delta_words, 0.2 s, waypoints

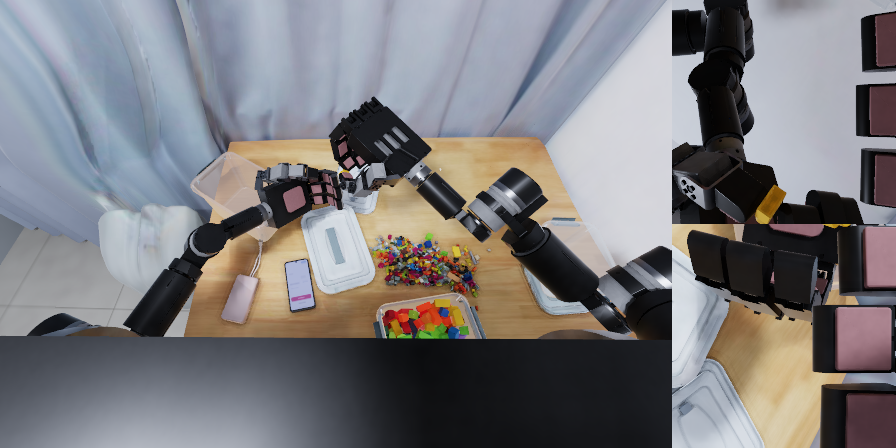R 13 516 451, -98 20 -10, -7 14 99, 13, tips -22 93 160, -31 110 140, -40 123 110, -37 141 84. L -28 574 465, 44 -65 62, -83 -56 0, 44, tips -22 -98 158, -30 -142 158, -36 -163 134, -36 -181 106. Base. Camera 904, 0 86 50, 100 0 0

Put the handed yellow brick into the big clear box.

R close 1i500500500m500500500r500500500 L right 5 up 4 near 3 close 1i500500500m500500500r500499500 B500500500
